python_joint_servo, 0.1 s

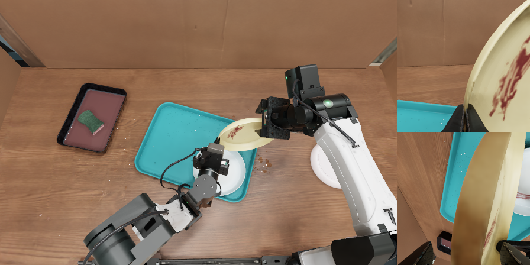R joints 9 97 94 -63 -18 103, 382 -136 242, 33 36 -87, -94 6 -33, 51. L joints -49 106 33 70 -33 -6, 352 -25 170, 96 -29 -5, -28 -96 8, 3. Camera 77 46 859, 40 -2 -91, -2 -100 1
right.servo_j([0.162, 1.690, 1.641, -1.107, -0.320, 1.795])
right.gripper.move(0.051)
left.servo_j([-0.863, 1.858, 0.578, 1.225, -0.579, -0.097])
left.gripper.move(0.003)

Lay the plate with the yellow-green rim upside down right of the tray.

right.servo_j([0.168, 1.707, 1.626, -1.076, -0.313, 1.806])
right.gripper.move(0.050)
left.gripper.move(0.000)
